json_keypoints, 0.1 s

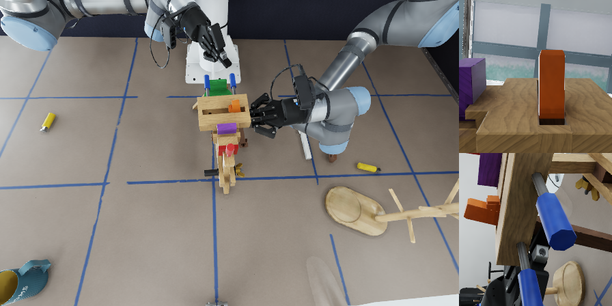R 341 44 305, 73 60 -31, -24 -20 -95, 0. L 504 79 254, 4 -98 -20, -99 -6 10, 15. Camera 807 5 703, -41 7 -91, 6 100 5
{"right": {"points": [252.4, -28.6, 342.4, 342.9, 45.8, 314.6, 338.1, 41.9, 295.6]}, "left": {"points": [498.8, 196.4, 278.1, 486.7, 77.8, 256.1, 521.1, 80.0, 252.6]}}

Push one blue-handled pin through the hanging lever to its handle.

{"left": {"points": [498.7, 194.5, 274.0, 493.9, 75.4, 256.6, 514.2, 76.7, 254.5]}}
